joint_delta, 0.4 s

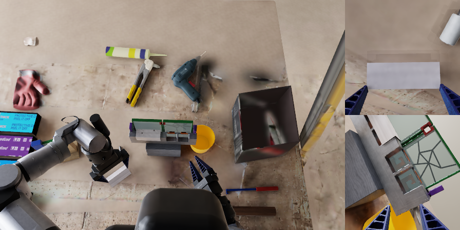R joints -11 -53 70 -121 86 48 -36, 338 -74 145, 86 51 -4, 30 -44 85, 37. L joints -60 68 -68 -96 96 73 12, 309 226 49, -19 -16 -97, 63 -77 1, 92. Camera 55 -18 1173, 41 2 -91, 2 -100 -1

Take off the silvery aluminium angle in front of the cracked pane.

R492541502548552525520499 L510484493527494490511512
